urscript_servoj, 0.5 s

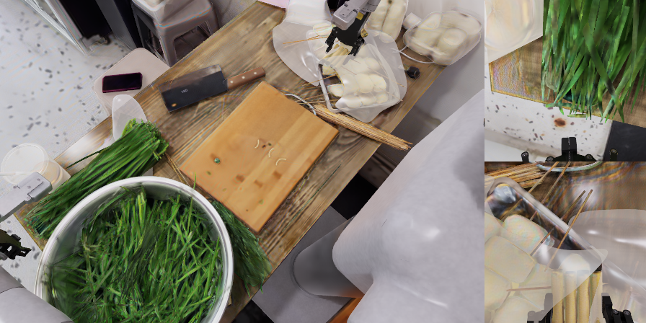R joints 56 72 -76 -76 16 -7 70, 377 -396 54, -2 37 -93, 100 5 0, 53. L joints -66 45 59 -37 22 -4 -69, 570 512 66, 28 4 -96, -95 -14 -29, 0. Camera 141 236 751, 27 -27 -92, -72 -69 0
servoj([0.9775, 1.2597, -1.3238, -1.3276, 0.2876, -0.1200, 1.2245]) # right
rq_move(64) # right
servoj([-1.1540, 0.7878, 1.0226, -0.6507, 0.3785, -0.0620, -1.2010]) # left
rq_move(255) # left

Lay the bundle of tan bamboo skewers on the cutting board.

servoj([1.0026, 1.2976, -1.3067, -1.3712, 0.3006, -0.0971, 1.2609]) # right
rq_move(24) # right
